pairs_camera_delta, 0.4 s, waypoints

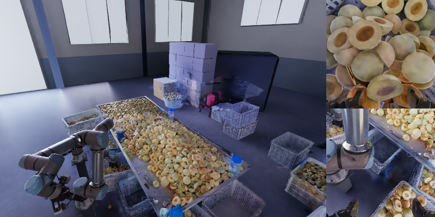R -512 545 975, 29 63 71, 93 -2 -36, 87. L -594 742 2032, -6 75 66, -92 -30 25, 74. Camera 1685, 0 -91 -41

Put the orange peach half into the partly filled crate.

R: grip=+1 | L: position x=+6 y=-8 z=-10 rotation rx=-1.2 ry=+0.6 rz=-0.5 grip=+2
